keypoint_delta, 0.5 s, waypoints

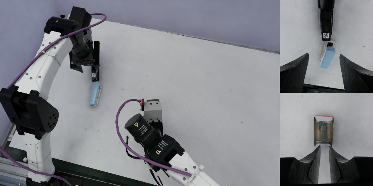R 43 694 105, -1 83 56, 100 -3 6, 17. L -208 657 357, -1 98 19, 100 0 9, 60. Camera 763, 0 94 35, 100 0 0

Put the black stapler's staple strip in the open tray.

R499482498501496505492498504 L500499500505500502496500501
